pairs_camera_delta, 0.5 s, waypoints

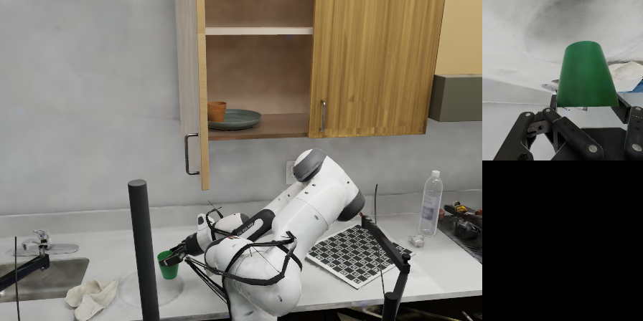R -258 336 1482, -81 41 41, -30 31 -90, 77. Camera 907, 0 -95 -32

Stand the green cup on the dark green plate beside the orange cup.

position x=+73 y=-181 z=-9 rotation rx=-0.1 ry=+7.0 rz=+2.2 grip=-40
